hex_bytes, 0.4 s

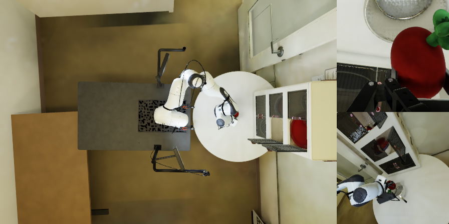R 590 1834 -53, 59 79 17, -27 -1 96, 62. Camera 2016, -1 100 -2, 100 1 0

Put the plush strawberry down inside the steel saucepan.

87D7FB89C7FF7F17FAC39
